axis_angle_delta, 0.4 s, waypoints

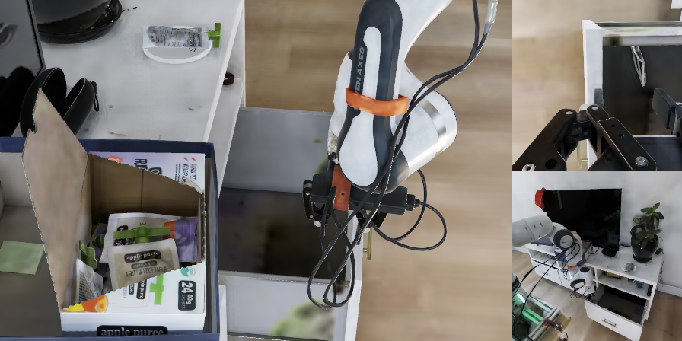R 426 -187 -192, 8 -1 -100, 100 1 8, 52. Camera 432 829 747, 10 -77 -63, -99 -13 0

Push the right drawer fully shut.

position: -9.9 3.9 -1.7; rotation: 0.40 0.91 -0.09 0.9; gripper: 5.3
